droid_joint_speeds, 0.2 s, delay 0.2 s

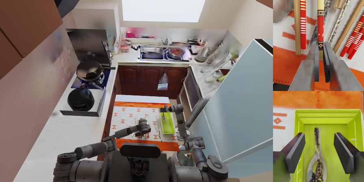R joints 144 -83 -108 -69 16 89 10, 660 -259 79, 50 4 -87, 8 -100 0, 36. L joints -119 -114 157 -78 -19 107 -97, 389 -28 36, 2 -4 -100, 37 -93 5, 4. Camera -110 5 1261, 66 3 -75, 5 -100 0

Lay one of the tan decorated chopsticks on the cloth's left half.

[0.00, 0.00, 0.00, 0.00, 0.00, 0.00, 0.00, 0.54, -0.02, 0.01, 0.00, -0.01, -0.02, 0.00, 0.00, 1.00]
